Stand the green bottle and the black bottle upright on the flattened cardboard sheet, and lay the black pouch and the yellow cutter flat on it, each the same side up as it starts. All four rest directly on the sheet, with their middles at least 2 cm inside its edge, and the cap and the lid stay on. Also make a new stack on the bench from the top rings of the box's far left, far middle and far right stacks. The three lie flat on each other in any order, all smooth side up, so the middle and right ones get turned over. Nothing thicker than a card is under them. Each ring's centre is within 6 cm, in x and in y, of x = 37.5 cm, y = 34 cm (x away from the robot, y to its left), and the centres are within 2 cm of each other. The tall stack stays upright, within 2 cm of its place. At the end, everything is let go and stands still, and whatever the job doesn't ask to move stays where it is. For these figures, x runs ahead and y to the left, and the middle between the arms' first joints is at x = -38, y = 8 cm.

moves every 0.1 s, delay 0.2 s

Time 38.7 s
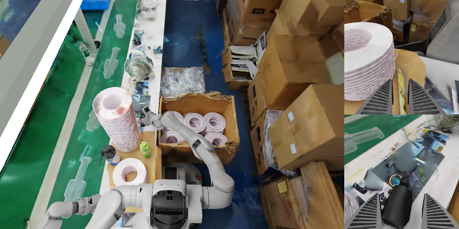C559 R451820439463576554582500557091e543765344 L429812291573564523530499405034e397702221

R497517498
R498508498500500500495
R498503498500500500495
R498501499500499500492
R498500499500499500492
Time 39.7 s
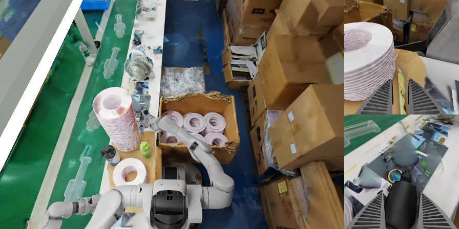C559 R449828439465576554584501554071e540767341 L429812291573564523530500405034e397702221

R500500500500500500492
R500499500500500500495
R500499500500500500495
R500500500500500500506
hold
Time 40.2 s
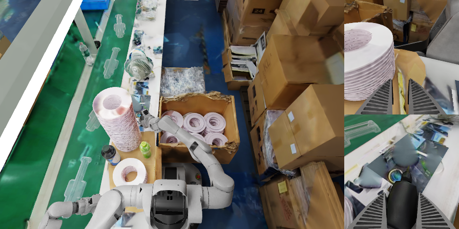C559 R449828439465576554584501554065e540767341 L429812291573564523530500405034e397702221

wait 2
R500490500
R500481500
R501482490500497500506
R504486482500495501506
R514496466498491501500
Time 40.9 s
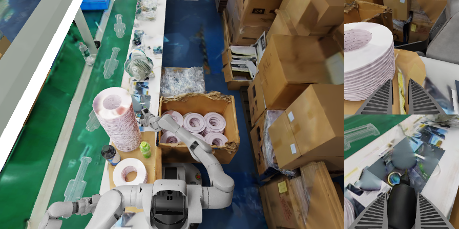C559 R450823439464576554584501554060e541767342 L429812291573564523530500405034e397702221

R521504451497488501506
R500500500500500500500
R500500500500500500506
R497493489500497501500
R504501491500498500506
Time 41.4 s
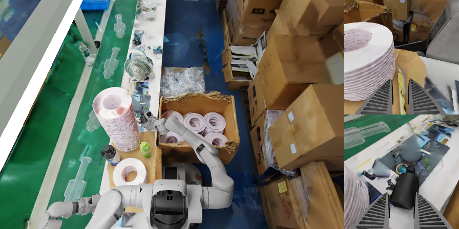C559 R453820429458576550579503561053e549771340 L429812291573564523530500405034e397702221

R502502498
R501502498499499500506
hold
R500501499500500500506
hold
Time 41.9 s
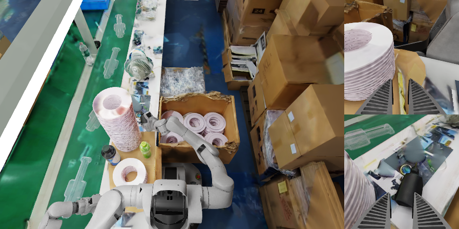C559 R453819426456576549577504563047e550771340 L429812291573564523530500405034e397702221

R500500500500500500506
hold
R500500500500500500506
hold
R500500500500500500506
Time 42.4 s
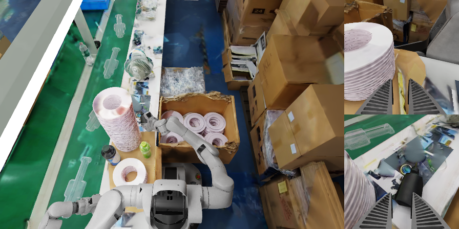C559 R453819426456576549577504563040e550772340 L429812291573564523530500405034e397702221

hold
R501500500500500500506
hold
R500501499500500500506
hold
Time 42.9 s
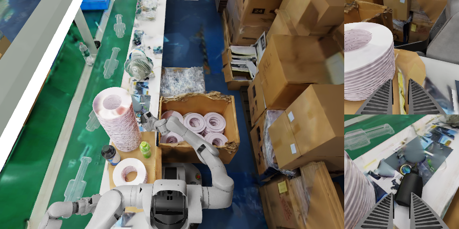C559 R453819426456575549578504563033e550771340 L429812291573564523530500405034e397702221

R500500500500500499506
hold
R500500499500499500506
hold
R501500500500500500506
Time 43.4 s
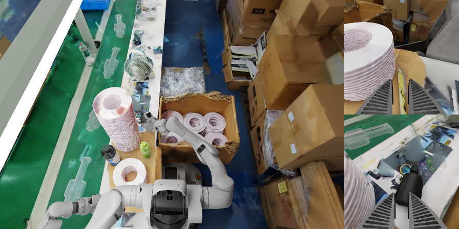C559 R453819426457576549578504563027e550771340 L429812291573564523530500405034e397702221

hold
R500500500500500500506
hold
R500500500500500500506
R499499499
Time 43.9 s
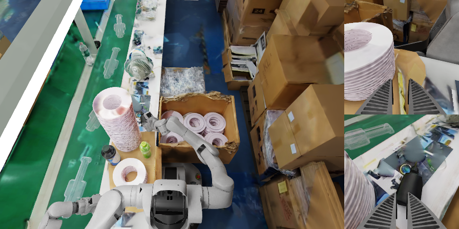C559 R453819426456576549578504563020e550772340 L429812291573564523530500405034e397702221

R499499499500500500506
R499500499
R499500499500499500506
hold
R500501499500500500506
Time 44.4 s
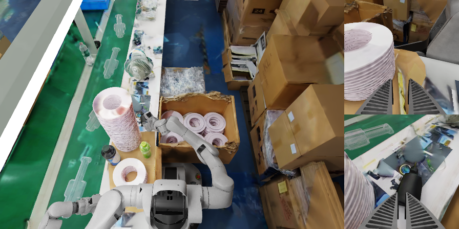C559 R453819427457576549578504563014e550772340 L429812291573564523530500405034e397702221

hold
R501500500500500499506
hold
R499500499500499500506
hold
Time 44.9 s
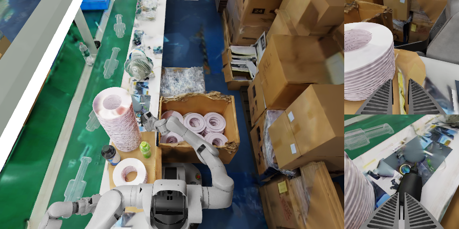C559 R453819427457576549578504563007e550772340 L429812291573564523530500405034e397702221

R500500499500500500506
hold
R500500499500500500506
hold
R499501499500500500506
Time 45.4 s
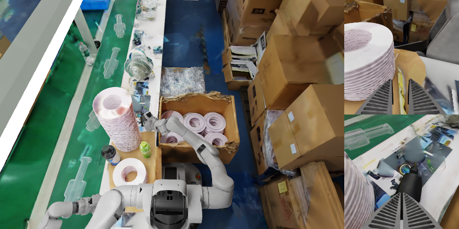C559 R453819427457576549578504563000e549771340 L429812291573564523530500405034e397702221

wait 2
R498500506500503499537
R497501512500507497537
R493498519500512496539
R490497524500515496522
R488496520500512497533
R490495518500510497525
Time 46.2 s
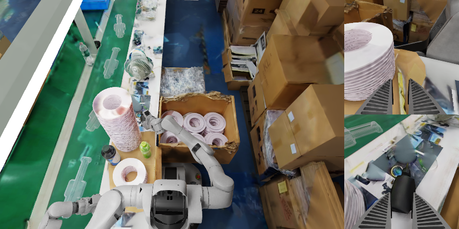C559 R453821433468578554585499552048e541769340 L429812291573564523530500405034e397702221

R493496513500507497517
R494496508501504498508
R497496505
R499497502
R500498501
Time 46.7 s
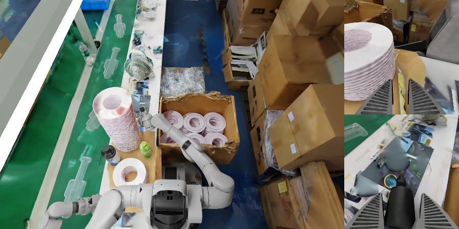C559 R450820440479579557592495540081e528761340 L429812291573564523530500405034e397702221

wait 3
R499507503
R498515506
R498516504
R498512501
R498507500
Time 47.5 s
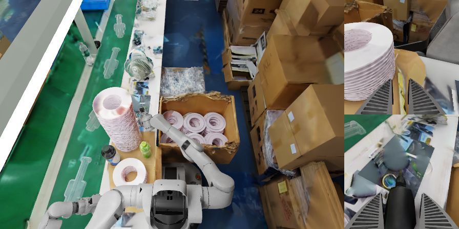C559 R450824441480579558592494539081e527761340 L429812291573564523530500405034e397702221

R499504499
R499501499
R498501499
R499501499
R498501499
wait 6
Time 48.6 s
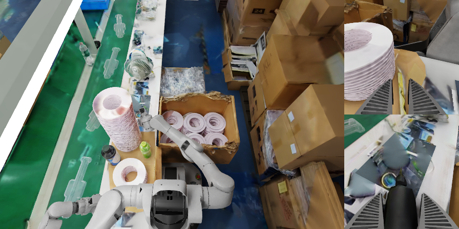C559 R450826442480579558592494539081e527761340 L429812291573564523530500405034e397702221

hold
R500500500500500501495
R500500500500500501495
R501500500500500500490
R501500500500500500490
R501500500500500500490
R502501500500500500490
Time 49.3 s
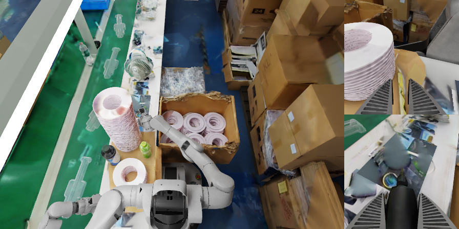C559 R449826441479579558592495540070e527761339 L429812291573564523530500405034e397702221

R502501500499501500490
R502501500499501500490
R502501500500500499495
R502501500500500499495
R502501500500500500495
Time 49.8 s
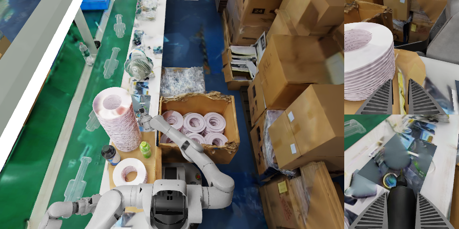C559 R449826441479579558592495539060e527761339 L429812291573564523530500405034e397702221

R502501500500500500505
R502501500
R502501500
R502501500
R502501500
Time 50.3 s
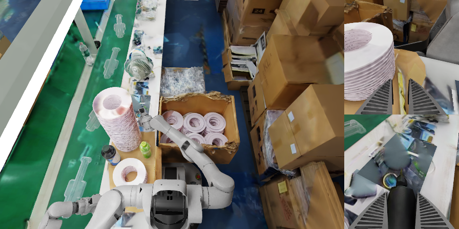C559 R450826441479579558592495539060e527761339 L429812291573564523530500405034e397702221

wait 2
R501499500
R501498500
R500496499
R500494500
R499496500
R499497500
R499497500
R499497500
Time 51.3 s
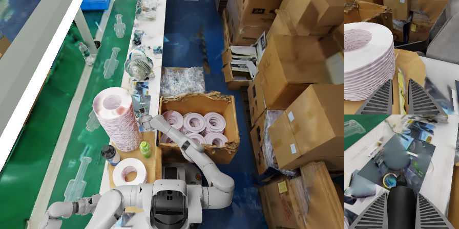C559 R450825441479579558592495539060e528761340 L429812291573564523530500405034e397702221

R499497500
R499498500
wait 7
R500491500
R500482500
R501484499500497500500
R503491497501495500500
R508500493501494501500
R510508487501492501500
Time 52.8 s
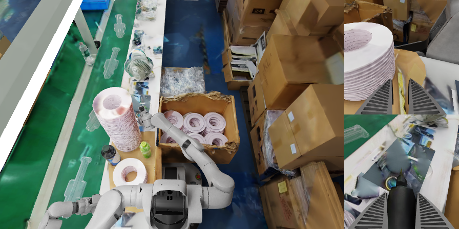C559 R450819441478579558591495542060e529761341 L429812291573564523530500405034e397702221

R515510471501489501500
R517508456501487501500
R519507447501486500500
R520505443501486500500
R518505449501488500500
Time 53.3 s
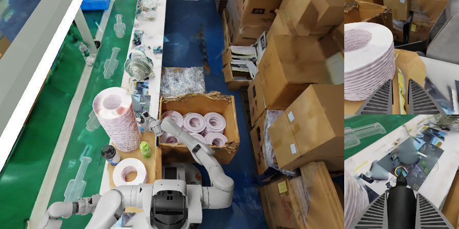C559 R454819427464576554581496558060e545771338 L429812291573564523530500405034e397702221

R517507456501490499500
R512510469500493499500e536503497
R508512480500496500500e533497503
R507508497
R504509501
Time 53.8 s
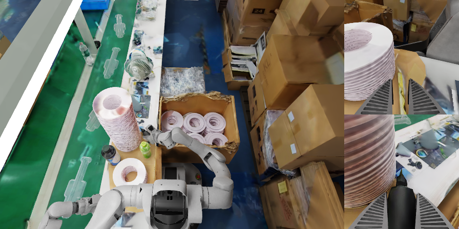C559 R459822404455576547568495573060e562779332 L429812291573564523530500405034e397702221

R501508501
R500506499e508494505
R500504500500501500519e508494506
R502499504500501500518
R501500502500500500511
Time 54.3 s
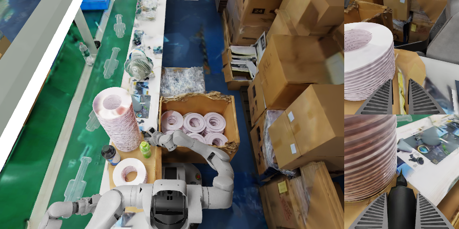C559 R460825403454575547568495573063e568778333 L429812291573564523530500405034e397702221

hold
hold
hold
hold
hold
hold
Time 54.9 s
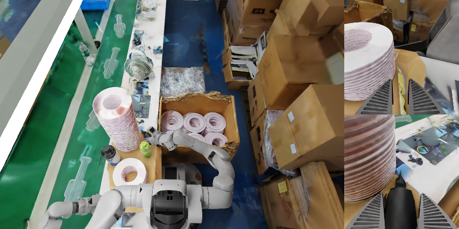C559 R460825403454575547568495573076e568777334 L429812291573564523530500405034e397702221

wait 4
R500488500500500500506
R500477500500500500506
R502471503501501501500
R504473503e509484515
R518479512499503504500e527484510
R533479527499507508500
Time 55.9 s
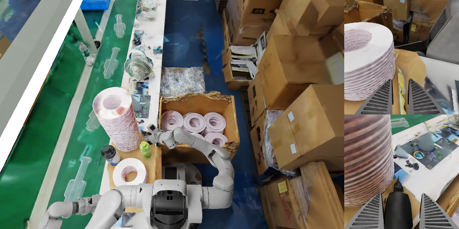C559 R461817403454575547569496572081e570775335 L429812291573564523530500405034e397702221

R545489531498510511500
R551500531497511512500
R555509531496512511500
R556513530496513511500
R556518527496514510500
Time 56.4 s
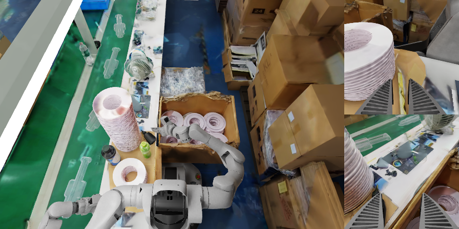C559 R479809417449568553578511562081e587772332 L429812291573564523530500405034e397702221

R557524524495515508500
R556529521494517506500e513510472
R554532519494518504500e506512475
R550540512492518503496
R550540511492519502500
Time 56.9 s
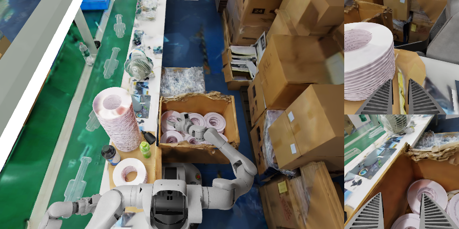C559 R507817431454563562588527538081e600775318 L429812291573564523530500405034e397702221

R550540510492520501495
R548541508492519501500
R547540509493519502500
R547539509493520502500e485515490
R547538508494520502500e482515492
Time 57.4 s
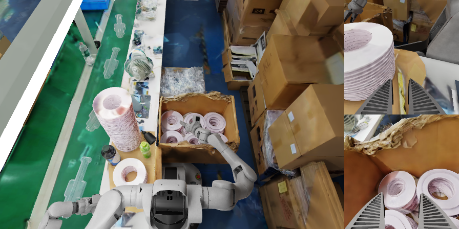C559 R534837438474570566595532503075e599779310 L429812291573564523530500405034e397702221

R546539507494519502500
R549537508495519502500
R549534510496519503500
R543530508496517503500
R536525507497514502500
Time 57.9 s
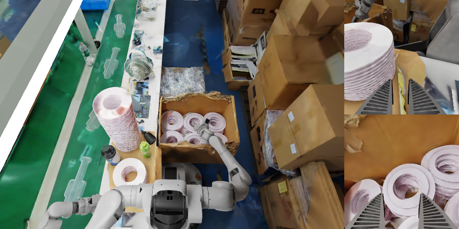C559 R560855443495576565588534468075e592784308 L429812291573564523530500405034e397702221

R524516505498510502500
R516509504499507502500e489504504
R507503503499504501500e491503502
R498505498
R496503497
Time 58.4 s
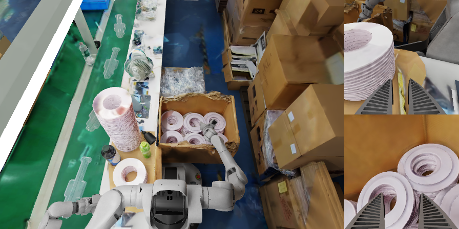C559 R575864446505578563579535450075e588786310 L429812291573564523530500405034e397702221

R497502498
R497502498
R497501498
R498501498
R498501498
R498502498
R498502498
R498501498
R498501498
R498501498
R498502498
R498502498
R498501499
R498501499
R498501499
R498501499
R498501499
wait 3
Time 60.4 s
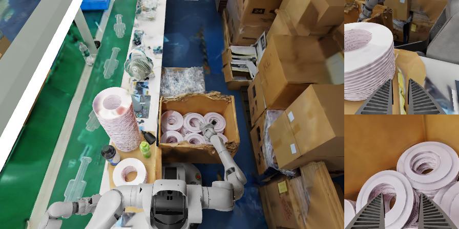C559 R574865446505578562579535449075e585787311 L429812291573564523530500405034e397702221

R500512506501501500500
R500524513501503500500
R499530516501505501500
R499530517502505501500
R499523511502503501500
R499515505
R501506503501501500493
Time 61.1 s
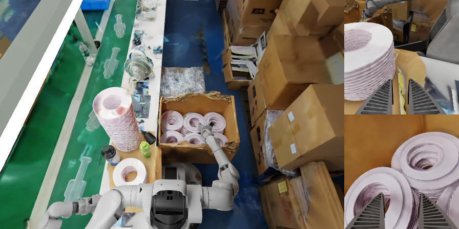C559 R574879450508578562576535446075e578787316 L429812291573564523530500405034e397702221

R501500503501500500493
R501497503501500500486
R501498502501500500486
R502499502500500500486
R502499501500500500486
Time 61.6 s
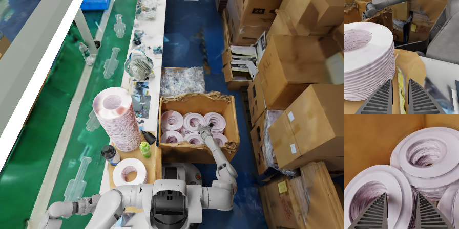C559 R574882451508578562576536445058e575787317 L429812291573564523530500405034e397702221

R501499501500500500486
R501500500500500500493
R501500500500500500493
R501499500501500500493
hold
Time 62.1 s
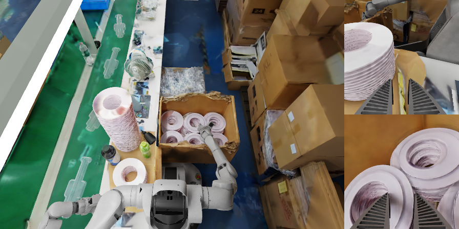C559 R574881451508578562576536445051e575787317 L429812291573564523530500405034e397702221

hold
R502500501
R502500501
hold
hold
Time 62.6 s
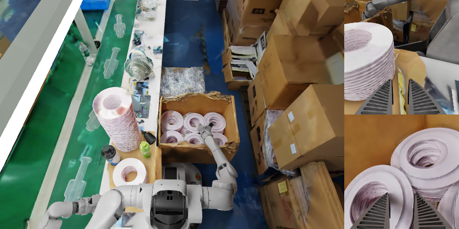C559 R574881451508578563576536446051e575787317 L429812291573564523530500405034e397702221

hold
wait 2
R500498500
R500497500
R500495500
R501494500
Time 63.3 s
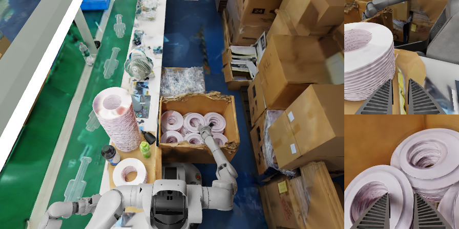C559 R574881451508577563576536446051e575787317 L429812291573564523530500405034e397702221

R501496500
hold
hold
hold
hold
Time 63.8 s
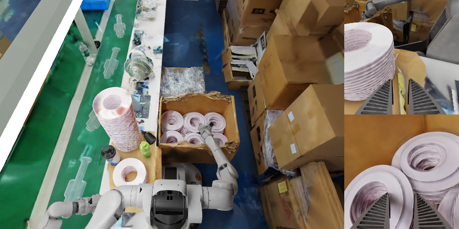C559 R575879452509577563576536446051e576787316 L429812291573564523530500405034e397702221

hold
hold
R500488500 L500492500
R500477500 L500484500
R495471499500500502490 L494485506500498500500
R490470496500500504490 L487490512501496499500
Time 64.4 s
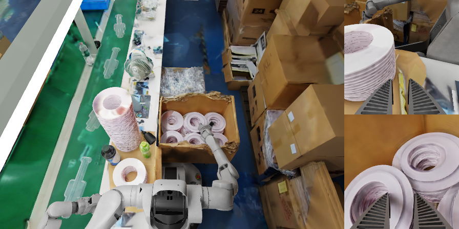C559 R574876451508577563576536446051e578787316 L429810292573564523530500405034e397702221

R474466491500498510490 L474495526503493498500e494514502
R461464486500497516490 L463499538504490498500e489523505
R454466483499497519490 L457503546505488498500
R451469481499497521490e500506485 L456505547506488498500
R449469483500497521490e496507486 L457504551505488497500
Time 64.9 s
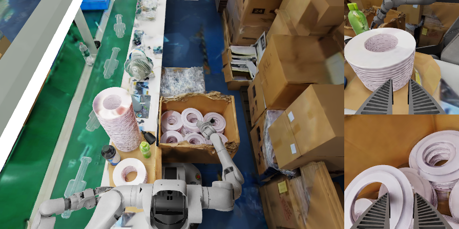C559 R562858448492577563568550447051e583787311 L417806304571561535542503409034e394705222

R444471482499497522490 L459503553504488496500
R445469486498497521490 L464501555502489494500
R447467491498497521490 L466500557501490492500e474515536
R447464496498497521490 L470498559500491491507e473512542
R448463500497498520490 L472497559499491491507
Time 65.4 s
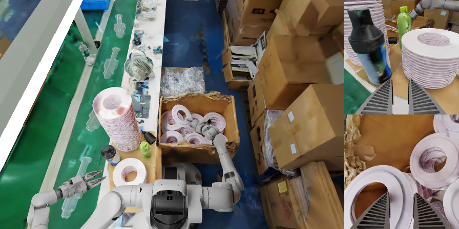C559 R536841442461569561546572449051e581790307 L396807330566553554561504421034e385717233

R449460505496498520490 L476495561498492489508
R450458508497498520490e488496517 L478494563498492488506
R451457511497499519490e489494519 L483490565497493487507e484509555
R453458513496499518490 L486487565497493486505e488506557
R453456515495499519490 L492487564497494487507
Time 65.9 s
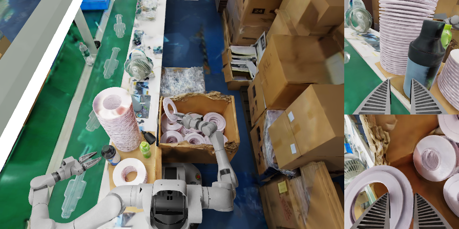C559 R509822442435553555519581445051e574789312 L383805361566541563573487433045e375724255

R451457514495499519490 L495483566497494487506
R449458513495499519490 L501477567498494486508
R448458511495499520490e479490519 L506473567498493486506
R447459509495499521490e477491516 L511471566498493486507e501508528
R450462509495499520490 L515471563498494486505e502511523
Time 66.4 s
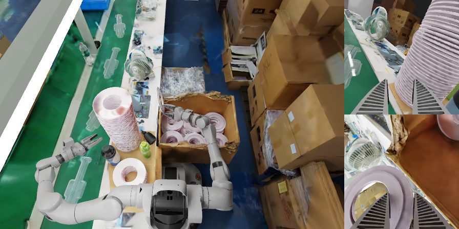C559 R485801448419532550493579439051e563786322 L381799392566528570574462445056e373727280

R445463504494499521490 L520463563500494486507
R441463499494499522490 L523460562501495486505
R440468492494499523490 L527465558499496486507e502517518
R440471487494499524490e450489494 L527460560500496486506e503522516
R447477486495500521490e454487494 L532462557499497485505
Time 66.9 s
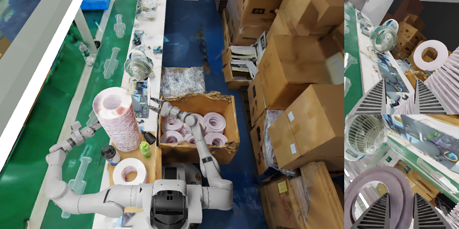C559 R459783451412504548465564431051e548782327 L391789421563517576568441457065e374732293

R451481485495499518490 L533464556498498485500
R466488489496499513490 L535464553497501486500
R477489493498500509490 L537467551496503486500
R488492497500500504490 L534469544496504489500e514508545
R494495498 L532474536496505491500e515502543
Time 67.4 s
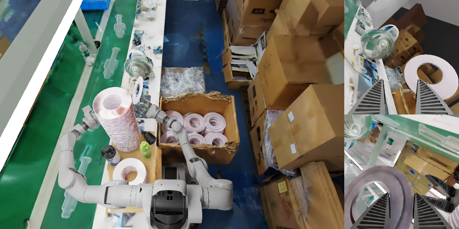C559 R438775446415480548448545427051e531777326 L408777447564508576552422465070e377740306

R497496500 L525482525497504492500
R497497500 L517485517499503495500
R498497499 L508493508
R498496499 L503496503
R497497499
